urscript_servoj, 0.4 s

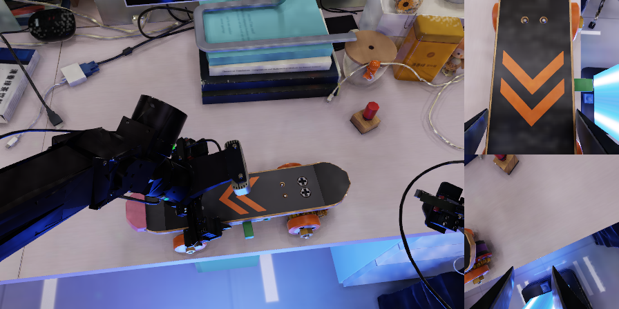R joints 1 49 42 -51 -1 30, 223 -295 123, 50 1 -87, -42 -87 -25, 36. L joints -33 103 69 -31 26 48, 298 13 70, 4 -59 -81, -100 -6 -1, 87. Camera 77 17 605, 49 -5 -87, -11 -99 0
servoj([0.0139, 0.8485, 0.7251, -0.8950, -0.0110, 0.5282]) # right
rq_move(150) # right
servoj([-0.5771, 1.7905, 1.2077, -0.5374, 0.4502, 0.8374]) # left
rq_move(2) # left

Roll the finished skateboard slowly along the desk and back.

rq_move(149) # right
servoj([-0.4947, 1.6612, 1.3527, -0.8376, 0.5070, 0.9176]) # left
rq_move(0) # left
